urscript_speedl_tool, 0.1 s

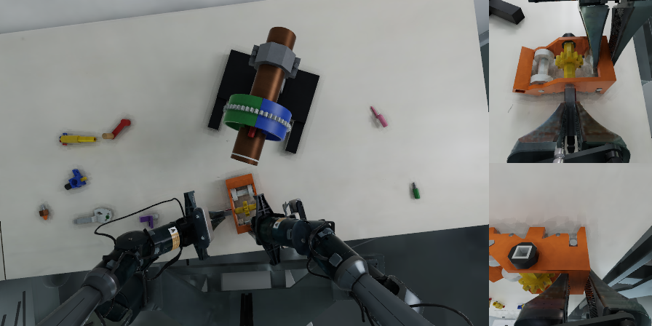R 13 645 -150, -48 87 -12, 24 -1 -97, 18. L -73 646 -123, 67 72 17, 24 1 -97, 12. Camera 696, -1 100 2, 100 1 0

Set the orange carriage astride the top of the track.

speedl(in_tool([0.000, 0.000, 0.000, 0.00, 0.00, 0.00]), a=5) # right
rq_move(255) # right
speedl(in_tool([0.017, -0.001, 0.018, 0.00, 0.00, 0.00]), a=5) # left
rq_move(234) # left
